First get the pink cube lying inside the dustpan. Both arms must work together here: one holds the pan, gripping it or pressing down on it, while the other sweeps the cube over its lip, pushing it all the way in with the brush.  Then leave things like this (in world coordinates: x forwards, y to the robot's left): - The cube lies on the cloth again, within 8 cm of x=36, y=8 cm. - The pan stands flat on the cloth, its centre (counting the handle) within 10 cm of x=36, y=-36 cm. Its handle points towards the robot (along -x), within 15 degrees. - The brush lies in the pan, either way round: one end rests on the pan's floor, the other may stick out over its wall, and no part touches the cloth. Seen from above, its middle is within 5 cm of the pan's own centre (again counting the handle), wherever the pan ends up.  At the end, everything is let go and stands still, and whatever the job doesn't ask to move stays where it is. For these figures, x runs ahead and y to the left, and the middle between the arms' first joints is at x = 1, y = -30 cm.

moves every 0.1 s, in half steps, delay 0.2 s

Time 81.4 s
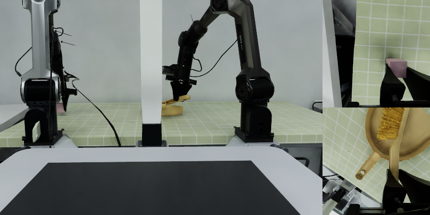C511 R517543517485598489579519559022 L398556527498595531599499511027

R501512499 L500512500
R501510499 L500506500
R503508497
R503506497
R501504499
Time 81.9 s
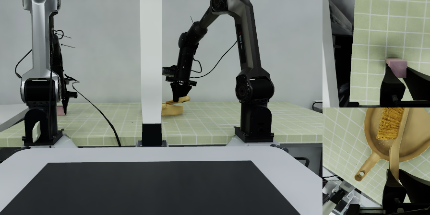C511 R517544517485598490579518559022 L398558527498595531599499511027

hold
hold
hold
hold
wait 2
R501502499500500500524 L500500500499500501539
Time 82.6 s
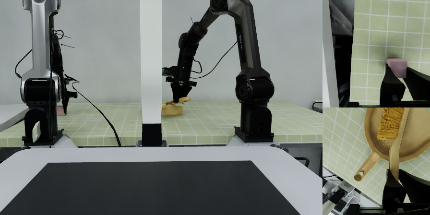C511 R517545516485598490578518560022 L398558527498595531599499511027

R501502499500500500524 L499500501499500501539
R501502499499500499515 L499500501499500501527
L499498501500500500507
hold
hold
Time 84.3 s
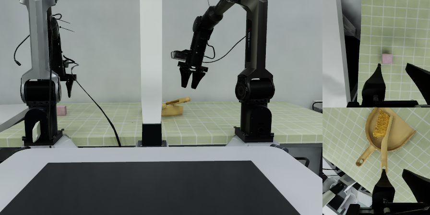C511 R528530515479598500577517562046 L399540524499595530599498510065

R503494503 L494488500
R503494503 L494488500
R503494503 L494488500
R503494503 L494488500
R503494503 L494488500
R503494503 L494490500
R501496501 L496494501
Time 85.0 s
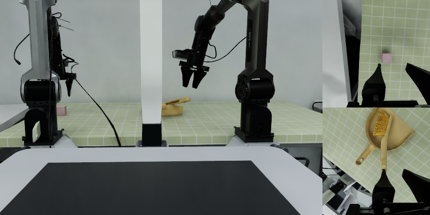C511 R528529515479598500577517562046 L399540524499595530599498510065

hold
hold
hold
hold
hold
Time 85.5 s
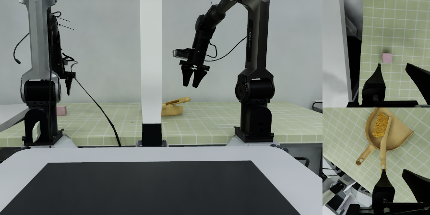C511 R528529515478598501577516562046 L399539524498595530599499511065

hold
hold
hold
hold
hold
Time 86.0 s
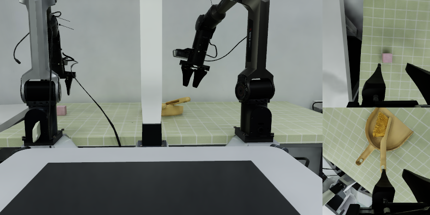C511 R528529515478598501577516562046 L399539524498595530599499511065

hold
hold
hold
hold
hold
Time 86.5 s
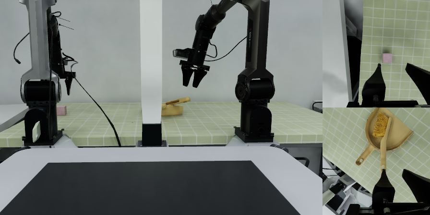C511 R528529515478598501577516562046 L399539524498595530599499511065

done
